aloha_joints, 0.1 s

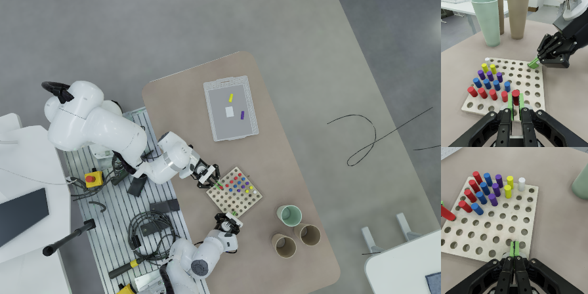R joints 17 1 16 -166 2 205 -1, 421 -151 30, 55 34 -76, 53 -85 0, 0. L joints -75 2 32 -143 -145 151 155, 405 -7 69, 42 -77 -47, -86 -50 4, 12. Camera 406 -19 1437, 5 13 -99, 94 -35 0
[-1.317, 0.040, 0.563, -2.488, -2.529, 2.628, 2.703, 0.14, 0.297, 0.013, 0.275, -2.893, 0.038, 3.582, -0.009, 0.00]

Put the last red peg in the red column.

[-1.324, 0.070, 0.563, -2.498, -2.675, 2.567, 2.838, 0.00, 0.296, 0.013, 0.275, -2.897, 0.034, 3.578, -0.007, 0.00]
